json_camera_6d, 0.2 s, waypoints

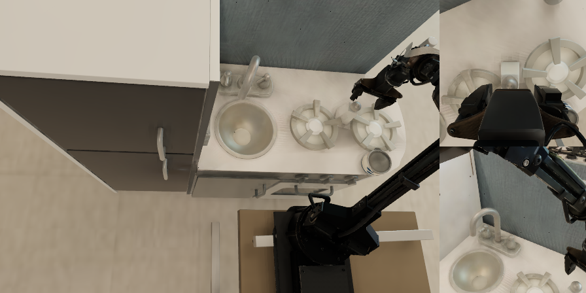R 352 -114 713, -13 29 95, 93 36 1, 56. Camera 700, 13 -30 -95
{"arm": {"position": [0.352, -0.114, 0.713], "rotation": [0.338, -0.886, 0.316, 0.933, 0.361, 0.014], "gripper": 0.056}}

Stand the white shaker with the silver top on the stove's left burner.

{"arm": {"position": [0.350, -0.114, 0.713], "rotation": [0.340, -0.884, 0.320, 0.932, 0.363, 0.014], "gripper": 0.056}}
